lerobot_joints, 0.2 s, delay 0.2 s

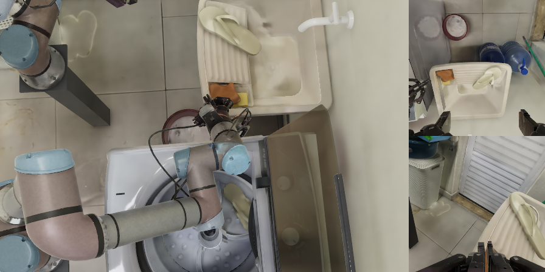R joints 100 -58 95 -122 -42 63, 554 134 810, -19 72 -67, 84 47 26, 5. L joints 72 -127 112 -103 -80 -15, 377 362 1133, 51 1 -86, 0 100 1, 88. Camera 523 -193 2177, 1 15 -99, 100 -6 0
{"right_j1.pos": 100.1, "right_j2.pos": -57.9, "right_j3.pos": 94.9, "right_j4.pos": -121.8, "right_j5.pos": -42.1, "right_j6.pos": 63.2, "right_grip.pos": 6, "left_j1.pos": 71.6, "left_j2.pos": -126.8, "left_j3.pos": 111.7, "left_j4.pos": -103.5, "left_j5.pos": -80.4, "left_j6.pos": -15.2, "left_grip.pos": 100}

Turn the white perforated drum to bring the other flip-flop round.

{"right_j1.pos": 83.8, "right_j2.pos": -73.2, "right_j3.pos": 115.6, "right_j4.pos": -121.0, "right_j5.pos": -44.1, "right_j6.pos": 62.9, "right_grip.pos": 0, "left_j1.pos": 71.6, "left_j2.pos": -126.8, "left_j3.pos": 111.7, "left_j4.pos": -103.5, "left_j5.pos": -80.4, "left_j6.pos": -15.2, "left_grip.pos": 100}
